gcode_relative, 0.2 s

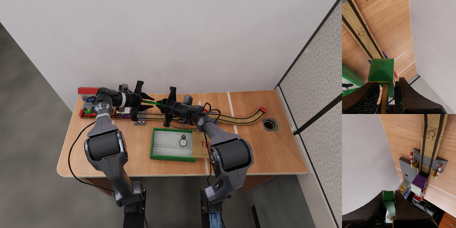R 369 52 155, 56 63 -53, -78 18 -60, 10. L 372 93 163, 31 -70 -64, 79 -18 58, 24. Camera -130 13 921, 50 -1 -86, -2 -100 0

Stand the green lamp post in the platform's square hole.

T1 G91 G1 X0.0 Y0.0 Z0.0 A0.0 B0.0 C0.0 S0.0
T2 G91 G1 X-0.4 Y-0.1 Z0.0 A0.1 B0.0 C0.1 S20.5
